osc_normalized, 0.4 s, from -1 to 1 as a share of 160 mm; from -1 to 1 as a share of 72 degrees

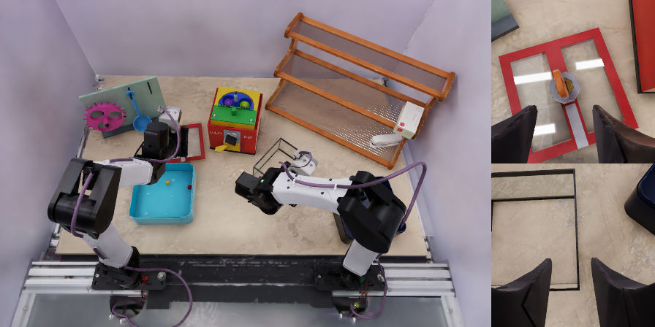R 256 -158 95, 67 -55 -49, -65 -76 -4, 41. L 422 213 69, 85 -13 -50, -16 -99 -1, 57. Camera -155 3 963, 48 -2 -88, 0 -100 2

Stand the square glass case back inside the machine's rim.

[0.001, -0.003, 0.003, -0.004, 0.003, 0.003, 0.07, 0.000, 0.000, 0.000, 0.000, 0.000, 0.000, -0.27]
